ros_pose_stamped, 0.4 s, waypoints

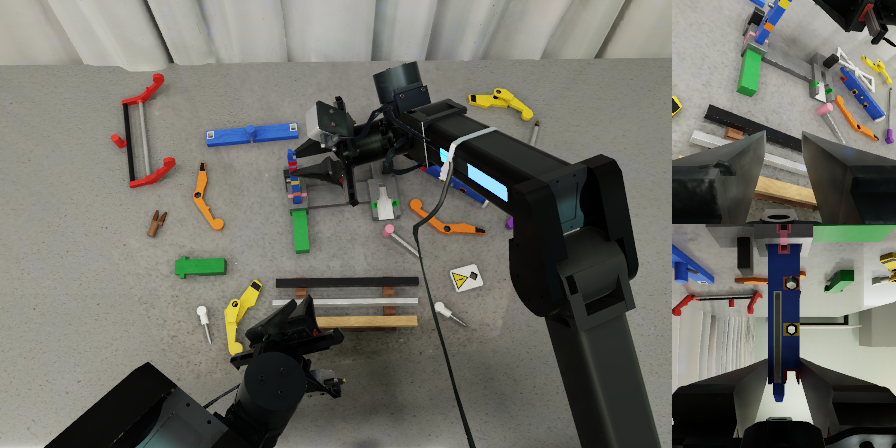R 501 60 138, -1 93 -36, -100 -1 1, 27. L 292 71 121, 81 -29 -50, 3 -84 54, 26. Camera 148 36 761, 37 -4 -93, -9 -100 0
right_pose: {position: {x: 0.5012, y: 0.0601, z: 0.1377}, orientation: {x: -0.585, y: 0.582, z: 0.403, w: 0.395}}
right_gripper: {position: 0.0274}
left_pose: {position: {x: 0.2922, y: 0.0714, z: 0.1212}, orientation: {x: 0.854, y: 0.145, z: 0.435, w: 0.245}}
left_gripper: {position: 0.0261}

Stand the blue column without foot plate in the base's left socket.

right_pose: {position: {x: 0.5000, y: 0.0603, z: 0.1260}, orientation: {x: -0.585, y: 0.582, z: 0.405, w: 0.395}}
right_gripper: {position: 0.0000}
left_pose: {position: {x: 0.2921, y: 0.0715, z: 0.1211}, orientation: {x: 0.854, y: 0.144, z: 0.435, w: 0.244}}
left_gripper: {position: 0.0260}
